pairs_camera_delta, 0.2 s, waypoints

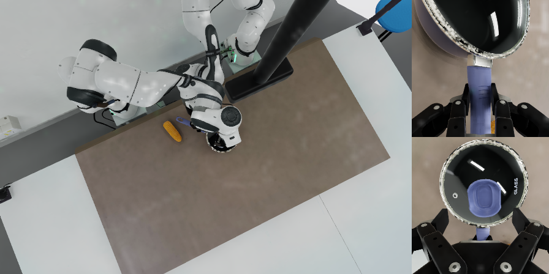R 77 -24 1039, -1 13 99, -36 92 -12, 88. L -35 -48 1132, 19 72 67, -24 70 -68, 30. Camera 1192, 0 -14 -99

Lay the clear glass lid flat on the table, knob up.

R: position x=+4 y=+1 z=+0 rotation rx=-0.4 ry=+0.1 rz=+0.2 | L: position x=-2 y=-9 z=+3 rotation rx=+1.2 ry=-1.9 rz=+1.2 grip=-30
